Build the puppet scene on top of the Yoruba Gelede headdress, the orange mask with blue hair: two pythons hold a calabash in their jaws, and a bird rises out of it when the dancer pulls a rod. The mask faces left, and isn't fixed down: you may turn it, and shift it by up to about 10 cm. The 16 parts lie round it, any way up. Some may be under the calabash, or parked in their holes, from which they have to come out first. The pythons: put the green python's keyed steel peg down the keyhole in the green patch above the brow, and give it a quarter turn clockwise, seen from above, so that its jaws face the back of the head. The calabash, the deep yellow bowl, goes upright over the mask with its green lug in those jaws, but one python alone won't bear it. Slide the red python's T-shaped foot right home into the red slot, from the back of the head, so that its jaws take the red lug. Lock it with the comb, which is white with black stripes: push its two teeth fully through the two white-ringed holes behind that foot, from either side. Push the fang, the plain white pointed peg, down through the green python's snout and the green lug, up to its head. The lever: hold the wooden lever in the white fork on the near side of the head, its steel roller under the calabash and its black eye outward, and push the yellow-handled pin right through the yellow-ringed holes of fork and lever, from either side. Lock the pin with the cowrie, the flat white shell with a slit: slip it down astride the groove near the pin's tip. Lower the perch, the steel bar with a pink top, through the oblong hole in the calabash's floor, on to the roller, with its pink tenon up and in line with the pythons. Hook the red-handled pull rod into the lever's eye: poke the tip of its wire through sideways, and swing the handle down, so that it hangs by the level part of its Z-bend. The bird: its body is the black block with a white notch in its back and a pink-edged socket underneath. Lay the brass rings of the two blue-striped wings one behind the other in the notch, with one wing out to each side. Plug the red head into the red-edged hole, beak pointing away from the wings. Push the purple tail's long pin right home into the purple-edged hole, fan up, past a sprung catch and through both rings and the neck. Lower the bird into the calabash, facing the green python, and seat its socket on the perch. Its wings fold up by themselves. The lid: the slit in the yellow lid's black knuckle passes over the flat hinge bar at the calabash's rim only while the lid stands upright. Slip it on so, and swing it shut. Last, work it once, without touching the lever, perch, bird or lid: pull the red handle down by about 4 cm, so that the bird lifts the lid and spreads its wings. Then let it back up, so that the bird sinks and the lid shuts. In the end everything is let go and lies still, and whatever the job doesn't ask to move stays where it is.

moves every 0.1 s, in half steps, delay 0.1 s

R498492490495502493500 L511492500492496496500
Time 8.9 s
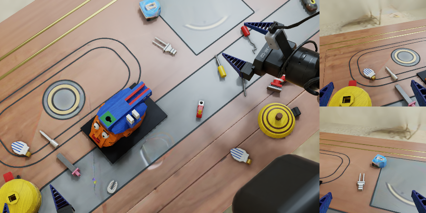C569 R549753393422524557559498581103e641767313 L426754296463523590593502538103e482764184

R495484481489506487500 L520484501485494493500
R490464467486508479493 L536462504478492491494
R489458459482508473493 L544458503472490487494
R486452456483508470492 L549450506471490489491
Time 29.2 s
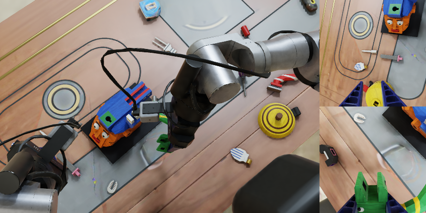C569 R506767325466590472497529596034e588713358 L442730314499585553577534446026e446704225

R546546475509462497490 L439492514491478465500
R548544474509464497490 L444492522491478465500e518466566
R546544475511464496490 L446496528491478465500e530454583
R546544475511462496490 L446494528490478467500
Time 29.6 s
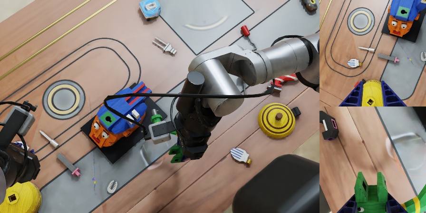C569 R514775320475592471473522594034e590716358 L430728317511587549589513456026e449700237

R545544473509462497490 L470498517494486479500
R547544472509464497490e499528498 L491498505498492488500e524474538
R530526483508478497490e499522498
R524520483506480498490
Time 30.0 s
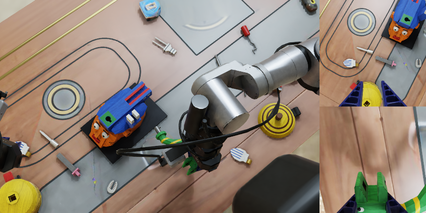C569 R523784316484595472451517586034e590719358 L425728320518586547593501463026e455693249

R524522485506478500490
R529528481505476496490
R517516489503486497490
R514512493504490499490
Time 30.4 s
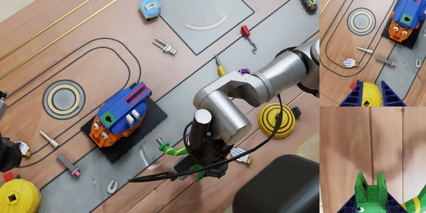C569 R527788313489596474439514578034e589722358 L425728320518586547593500463026e455693249

R514512493504488499490
R518514491504488499490
R512512493502490499490
R512510493502492499490
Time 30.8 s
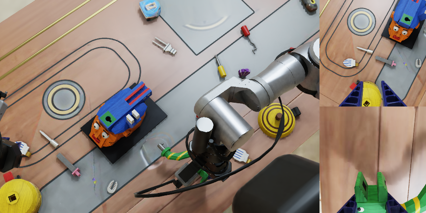C569 R530790312491597475434513574034e589722357 L425728320518586547593500463026e455693249

R511510494502492499490 Le502490495
R512510493502492499490 Le502488495
R511510494502492499490 L494502496
R507506495
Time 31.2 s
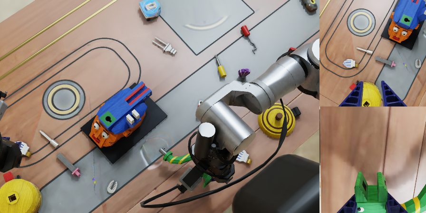C569 R532792311493597476430512570034e589723357 L425728320519586547593500463026e455692248

R503502497
hold
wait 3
R500508500
R500516500
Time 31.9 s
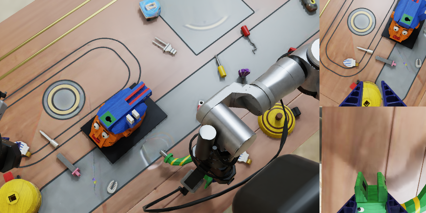C569 R532793310493597477429512569034e589724357 L425728320518586547593500463026e455692248

R501524497
R500528500
R500522500
R500514500
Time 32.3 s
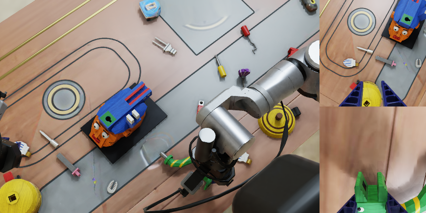C569 R532797310493597477429512569034e589726357 L425728320518586547593500463026e455692248

R500508500
R500504500
R498500501500500500514
R498500501500500500508
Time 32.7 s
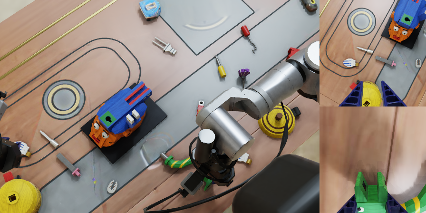C569 R532799310494597476429512569034e589727357 L425728320518586547593500463026e455692248

R498500501500500500507
hold
hold
hold
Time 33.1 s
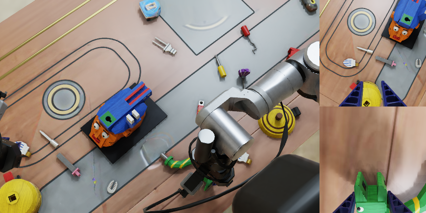C569 R532799310494597476429512569042e589727357 L425728320518586547593500463026e455692248

R499486504
R500472506
R501452515
R502442518
R500462513
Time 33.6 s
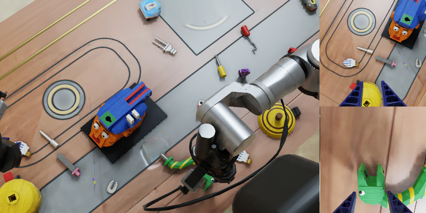C569 R533792311494597476429513569042e590724357 L425728320518586547593500463026e455692248

R498486505
hold
hold
R499500504501508497500
R498500507503516497500
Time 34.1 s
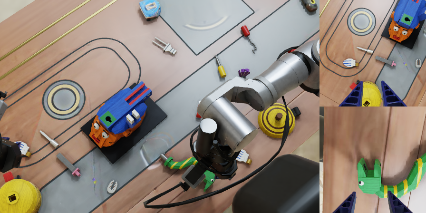C569 R533789312494597477429512570042e590721358 L425728320518586547593500463026e455692248

R493500511502524495500
R492500513504530492500
R492502513504532492495
R492502513504532494495
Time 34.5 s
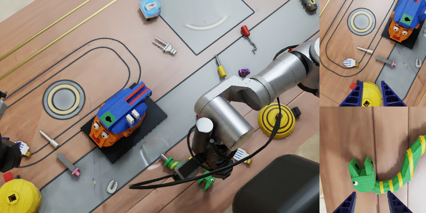C569 R532789315494598480444513582041e589720358 L425728320518586547593500463026e455692248

R493502515504532494500
R490500514504532492500
R490500514504532492500
R492500513504534492500
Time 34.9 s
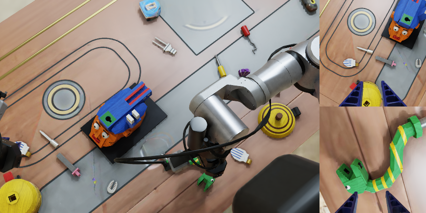C569 R530789317494599484466513593037e586720357 L425728320518586547593500463026e455692248

R492502513504534492500
R492502513504532492500
R495502508503518497500
R496502508503516497500e496484499
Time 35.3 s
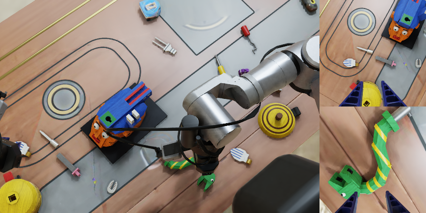C569 R528789320496599487488512599037e584719357 L425728320518586547593500463026e455692248

R495502510502524495500e491482499
R496500512502522495500
R495500510502522495500
R493500511502526495500
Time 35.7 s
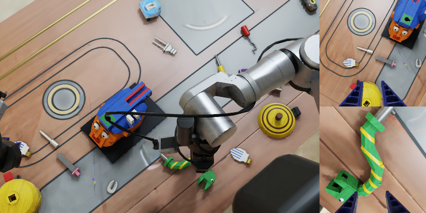C569 R527789322497599490503510599037e583717356 L425728320518586547593500463026e455692248

R495500508503520497500
R499500504501508497500
hold
hold
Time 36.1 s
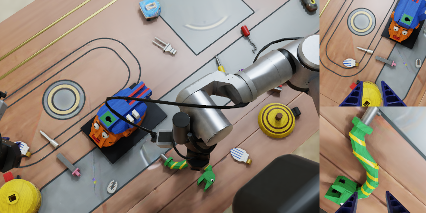C569 R527789323498600491514509599037e581716356 L425728320518586547593500463026e455692248

hold
hold
R499514498
R499528496503498501500
R499534496
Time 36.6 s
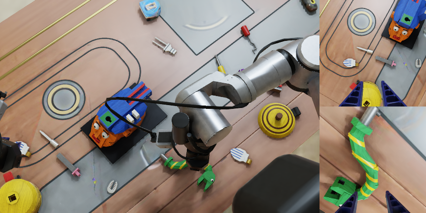C569 R526791323498600492514508599037e581717356 L425728320518586547593500463026e455692248

R502530495
R501526497
R501522497
R499516498
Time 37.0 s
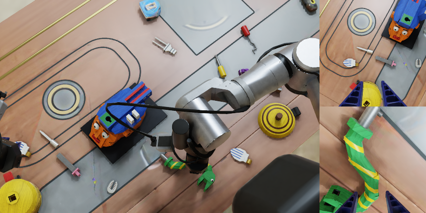C569 R526796323498600492513508599037e581720356 L425728320518586547593500463026e455692248

R499514498
R499514498
R501514497
R499514498
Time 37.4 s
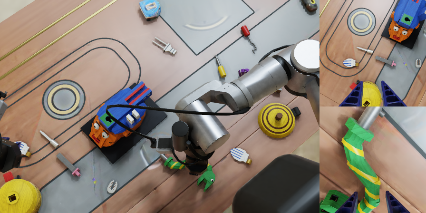C569 R526799322498600492513508599037e580721355 L425728320518586547593500463026e455692248

R500510500
R500506500500502500463
R500504500500502500463
R500502500500500500476
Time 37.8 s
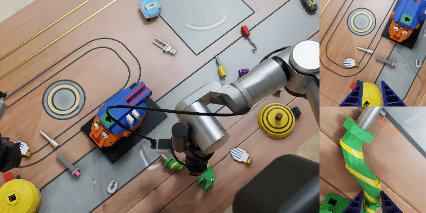C569 R526800322498600492514508599021e580722355 L425728320518586547593500463026e455692248

R500502500500500500483
R500502500500500500483
R500502500500500500483
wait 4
R500486500 L515502505504492499500
R500470500 L532502512505484496500
R498446513501504502490 L552508513507480495500
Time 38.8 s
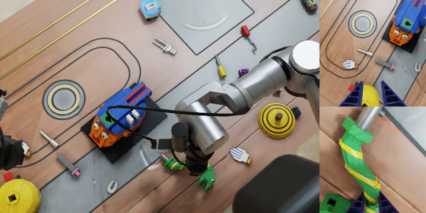C569 R527799322499600492514508599018e581721356 L427727321517585549595500468026e453693244

R497432527500506506490 L565510521510476492500
R496448523500506506490 L546510509507486495500
R497466537501510508490 L539508507505488496505
R497470556502516510490 L540504511507482495505
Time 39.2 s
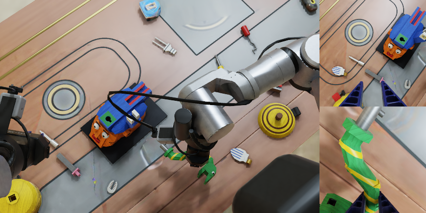C569 R526789326496600492517508598018e584716357 L437729324513582556598497482026e449697233

R495468570500520513490 L549506512507482495500
R496478542498512507490 L530506506503490497500
R496478542498512507490 L530506506505488496500
R492470554500516511490 L536506512507480495500
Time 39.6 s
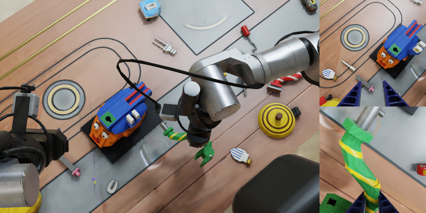C569 R526785337489599493526510596018e591713358 L444729327509579561600493494030e448698228

R490464572500522513490 L549508512507482495500
R494476543498514507490 L530506506503490497500
R488472536496516508490 L529506504503488497500
R478460544495520510490 L536506512507480495500
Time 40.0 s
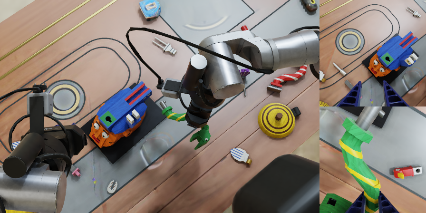C569 R524780347483598494536512592018e596711359 L452730329504576565599489506030e448697225

R472450559496524512490 L550506514509480495500
R466448553493524511490 L549506512509480495505
R465448549491524512490 L552506513509480495505
R463448545491522512490 L552506513507482495500
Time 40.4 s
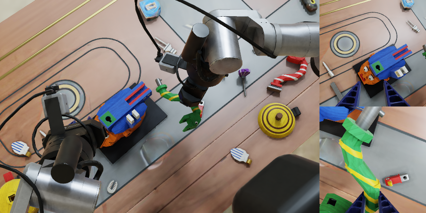C569 R519772357475597493549519585018e596709358 L461731332497571570596484521033e448697225

R462446541491522510490 L554506514507482495500
R456444537489522510490 L552506515509480495500
R457446533489520510490 L552508513507482495500
R457446528485522512490 L556508514506480494500e506508551
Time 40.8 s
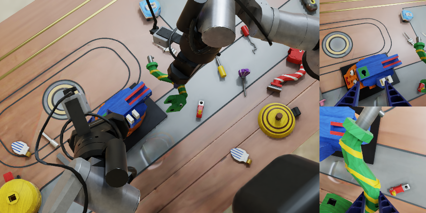C569 R511762365468594491560528575018e591707358 L471732336489567573591478535034e449696230

R452444526481522513490 L562506518508476493500e511508564
R463456520485518512490 L552506513509482495500
R462456512483518512490 L552506513509480495500
R455452510478520515490 L557508517510472492500
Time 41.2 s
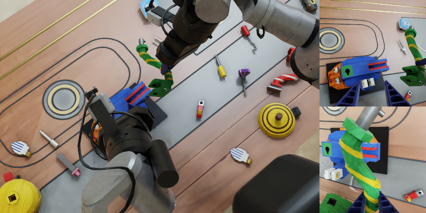C569 R503754370459590485567540562018e584705356 L481733339480564574582470548034e451696241

R466462506483514511490 L550506514505486496500
R471468502481512511490 L518502504
R464464494474512516490
R460462489469514520490
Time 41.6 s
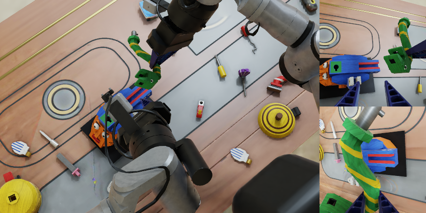C569 R496747370450584477569554548018e579704354 L488734341475562574577467554034e455696250

R463468486469514520490
R468478477466512519490
R472484470466508519490
R477490459467506520490
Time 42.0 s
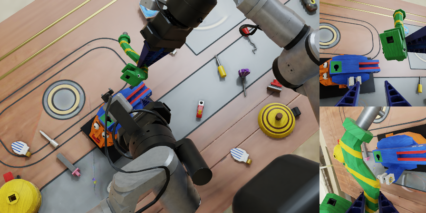C569 R489742367438570464564571527018e577708354 L488734341475562574577467554034e455696250

R480496452467504520490
R489500453470502517490
R490498461476500515490
R493496469479500514490
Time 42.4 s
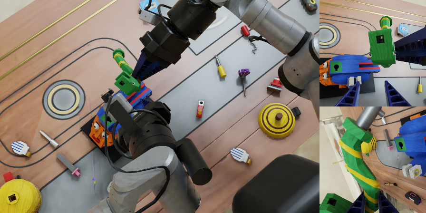C569 R485742357429552453555583508018e583718356 L488734341475562574577467554034e455696250

R496494482488500509490
R496496482489500506490
R493492481490500508490
R495496481490500508490
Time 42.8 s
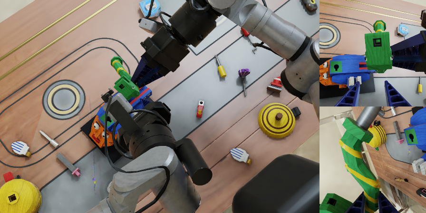C569 R484743354426543449550586500018e585723357 L488734341475562574577467554034e455696250

R496492484490500508490
R496494484489500506490
R495494485491500505490
R495494485491500505490
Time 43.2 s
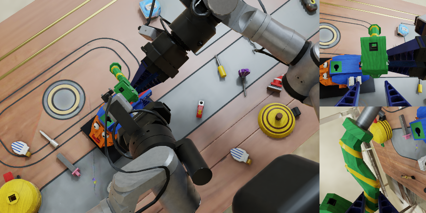C569 R483743351424537446547588494018e587727356 L488734341475562574577467554034e455696250

R497492491495500504490
R501494496
R499490498
R500492500
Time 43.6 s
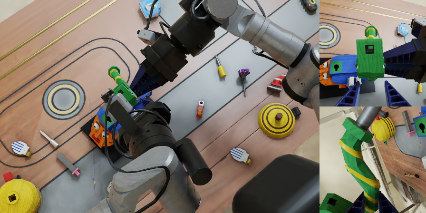C569 R483743349424534445546588492018e587729356 L488734341475562574577467554034e455696250

R501492502
R501492502
R500492500
R500492500
R501492502
R501492502
R501492502
R501492502
R501492502
R500494500
R500494500
R500494500 L497510510
R500494500 L494518519502500499500
R500494500 L493524522
R500494500 L494522519
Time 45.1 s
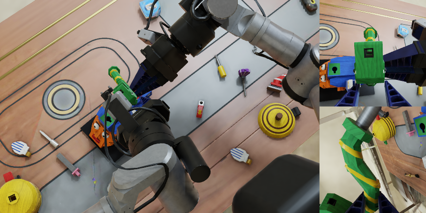C569 R482743349424534445546589492018e587729356 L487736343475561575577466554034e455697251

R501494502 L495520517
R501496502 L495516515
L495512510
L495508510
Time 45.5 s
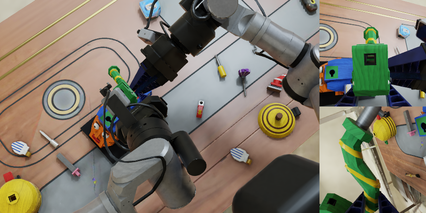C569 R482742349424534445545589492018e587729356 L486739347475562575577466554034e455699252

L495510510
L495510510
L497510510
L498506507500500500466
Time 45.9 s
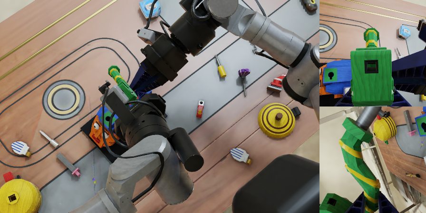C569 R483742349424534445545589492018e587729356 L486741348475562575577466554034e455700253

L499504503500500500466
L498502501500500500479
L498502501500500500483
L498502501500500500483
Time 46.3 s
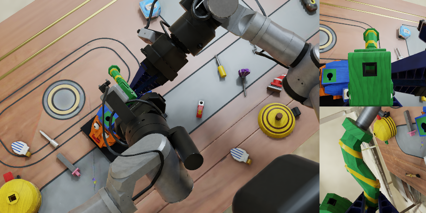C569 R483742349424534445545589492018e587729356 L486741349475562575577466554018e455701253

L498502501500500500483
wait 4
R499500498498500501514
R499500498498500501508
R499500498500500500506
R500504500
R500504500
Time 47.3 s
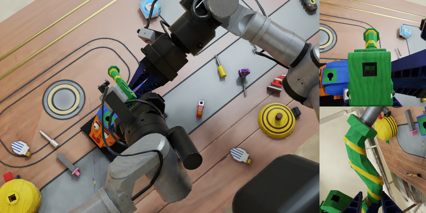C569 R482741349423533445545589491026e587728356 L485742349475562574577466554018e455701253

R501504502
R501504502
R509500507
R517498513
R530490525
R541488532
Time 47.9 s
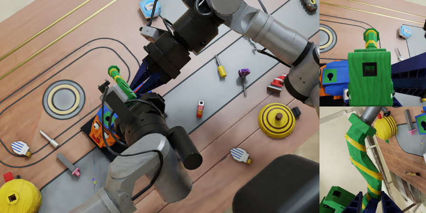C569 R485740350424534445545589492025e590728357 L485741349475562574577466554018e455701253

R548500534503508503500 L498504494494500500490
R550516531508514505500 L494508489487500498490
R559528528511516507500 L490510491482498496490
R561524527512516509500 L490510491480498497490
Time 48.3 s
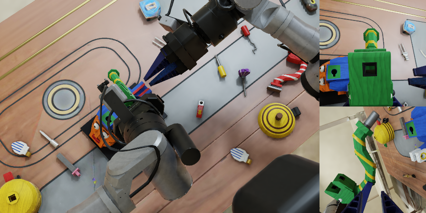C569 R495740357419533451542591492025e600729357 L485743347475567570577469556018e455700254

R564526530512516509500 L490510491480500497490
R540518517508510505500 L494506494489500498490
R540520517508510504500 L492506495486498497490
R553520523511514507500 L492510490480500497490
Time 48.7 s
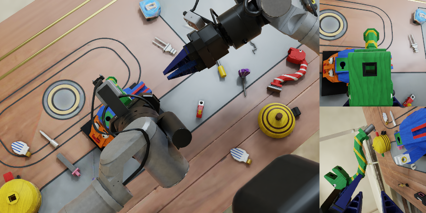C569 R505743362413531462536593495025e617732355 L483745345477576561576475560018e457699255

R565528534511518507500e579520467 L490510491480498497490
R540520517506512504500e547518477 L494506494489498498490
R541518519506512506500 L494508494489498498490
R552520526511514507500 L491512488482500496490
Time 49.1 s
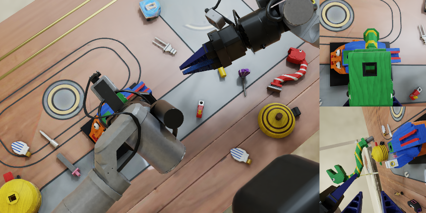C569 R515746367408529472531595498025e629734350 L482746343478583552576481563018e458698258

R565528534511518507500 L489514487477500496490
R540518517508512504500 L492508495487498498490
R541518519508512504500 L494510494487498498490
R552518526511514507500 L493512488482500496490
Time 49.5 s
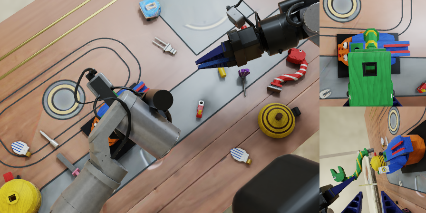C569 R525750372405526484526597502025e639735344 L480749341480589541576487564018e460697260

R560526531509518507500 L490512489480498497490
R541518519506512504500 L492508495487498498490
R533516516503510503500 L496508495489498498490
R531512514506508504500 L495508493489498498490e510482505
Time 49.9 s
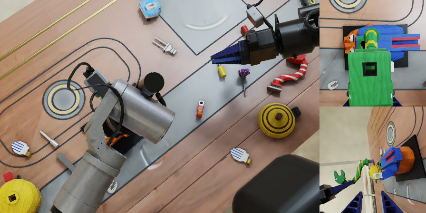C569 R534753377403522494522597506025e646738337 L479750339481593531575494566018e463697264

R531516514506508504500 L495508493490500497490e511478502
R526512512503508503500 L492504495494500500490
R520510510501506502500 L490504495494498500490
R517508507503504501500e505518483 L497504497494498500490
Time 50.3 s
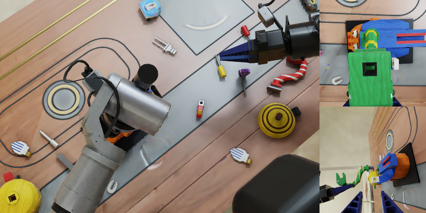C569 R539754380402520500520598508025e649740333 L478751338482595525575497566018e465694264

R515508505503504501500e503518486 L499504498496500499490
R513508506501504502500 L499504498496500499490
R513508506503504501500 L497504497495498498490e509486501
R513510506 L499504496495500498490e509484501
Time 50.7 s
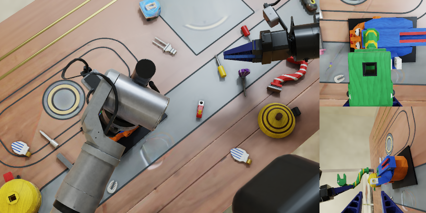C569 R542755381402519502519598510025e650742331 L478752338483596522575499566018e466694266

R510508505501504502500 L493500498
R506506504 L496502499
R503506501
R502504499
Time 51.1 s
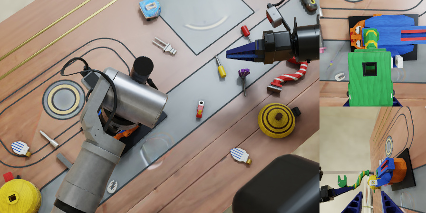C569 R543755382402518504518598510025e650743329 L478752337483596520575499566018e467692266

R502504499
R500504500
R500504500
R500504500
R500504500
R500504500
R500504500
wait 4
L502506499
L501512497
L501518496
L499516498
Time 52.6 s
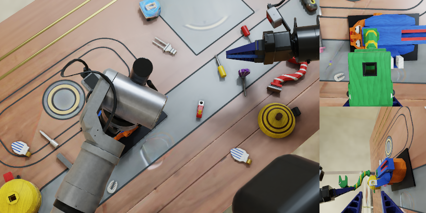C569 R543756382402517505518598510025e650743329 L478754337484597520575499566018e466693265

L501512497
L502510499
L500512500
L500512500
